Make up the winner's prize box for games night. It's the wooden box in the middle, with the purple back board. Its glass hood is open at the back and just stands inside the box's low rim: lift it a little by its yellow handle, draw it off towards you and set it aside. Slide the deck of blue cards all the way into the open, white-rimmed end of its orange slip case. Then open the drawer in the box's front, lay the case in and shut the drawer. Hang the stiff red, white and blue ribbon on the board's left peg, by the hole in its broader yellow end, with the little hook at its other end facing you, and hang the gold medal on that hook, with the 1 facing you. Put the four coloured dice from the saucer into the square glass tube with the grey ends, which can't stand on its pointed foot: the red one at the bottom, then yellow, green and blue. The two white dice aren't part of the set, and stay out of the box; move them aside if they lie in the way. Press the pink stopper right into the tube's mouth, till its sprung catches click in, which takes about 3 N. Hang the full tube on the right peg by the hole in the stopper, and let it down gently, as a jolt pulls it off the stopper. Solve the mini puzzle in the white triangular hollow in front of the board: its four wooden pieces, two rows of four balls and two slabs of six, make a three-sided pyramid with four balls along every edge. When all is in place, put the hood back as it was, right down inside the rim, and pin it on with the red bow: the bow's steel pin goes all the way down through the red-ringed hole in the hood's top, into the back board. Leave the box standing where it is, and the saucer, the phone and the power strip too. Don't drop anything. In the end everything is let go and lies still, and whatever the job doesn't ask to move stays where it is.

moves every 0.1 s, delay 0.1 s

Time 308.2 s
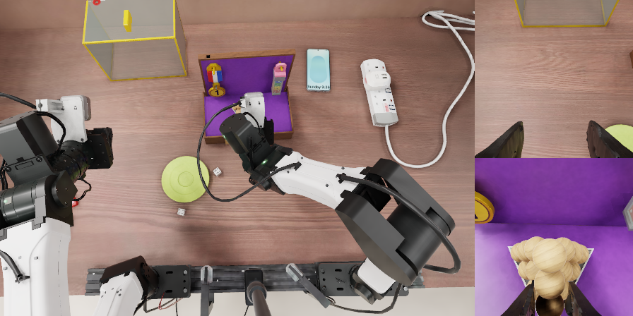C573 R509677336495557582600498507018 L432641311497571570600500504044

R501503503500501500500
R501505505499501500490
R502507506
R502509508499502500504
R501511508
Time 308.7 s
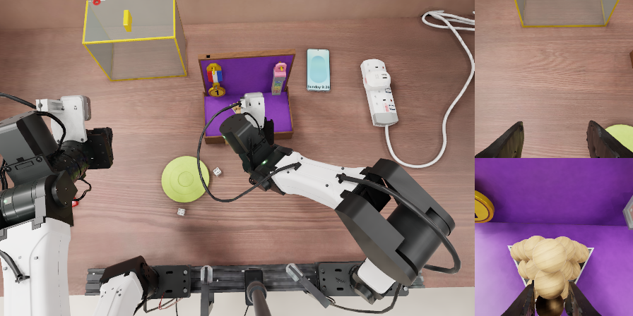C573 R509677336496557582600498507018 L432641311497571570600500504044

R499509509
R497508509500501501490
R497506509
R498506509500501501504
R499507508
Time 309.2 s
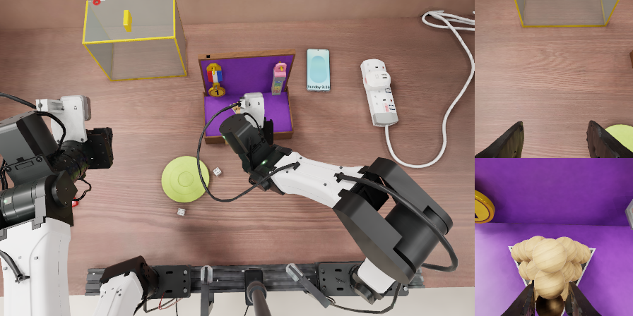C573 R509677336495557582600498507018 L432641311497571570600500504044

R499507508500501500490
R500505506
R500503504500501500504
R500502502
hold
